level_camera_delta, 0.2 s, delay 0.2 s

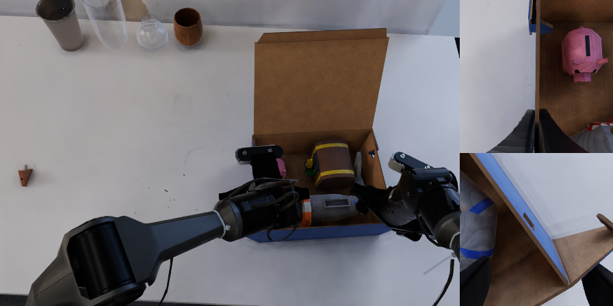R 310 773 239, 7 99 10, 85 -1 -52, 69. L 72 777 293, -3 91 42, 100 0 7, 2. Camera 857, 2 90 44, 100 -2 0

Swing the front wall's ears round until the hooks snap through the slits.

R511503507501483501491 L500514497498501501498
